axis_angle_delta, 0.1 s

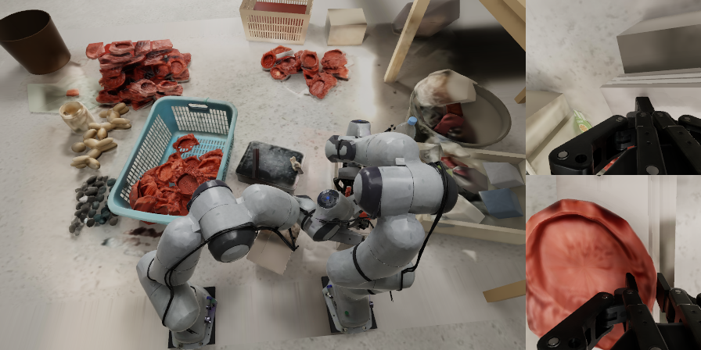R 355 -370 134, -47 5 -88, 24 97 -8, 23. L 216 -380 139, 1 -51 -86, 42 78 -46, 0. Camera -189 11 1248, 53 -2 -85, -8 -100 -3

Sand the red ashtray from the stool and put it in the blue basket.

right position: -0.7 0.0 -0.9; rotation: 0.27 -0.91 0.32 1.6; gripper: 0.0
left position: -0.4 0.3 -1.2; rotation: 0.84 0.52 -0.17 1.3; gripper: 0.0
